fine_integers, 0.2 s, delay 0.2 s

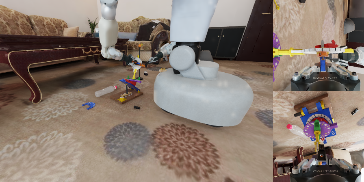R 355 -141 272, 41 82 -40, -85 51 17, 20. L 393 -42 289, -33 -86 -38, -6 -39 92, 13. Camera -126 840 474, 47 -78 -41, -86 -52 0
35545,-14124,27203,-9306,18653,8158,1962,39308,-4180,28934,19574,-2762,-2899,1261

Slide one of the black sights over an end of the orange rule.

36061,-13344,27618,-9297,18642,8164,0,39336,-4167,28935,19567,-2757,-2896,0
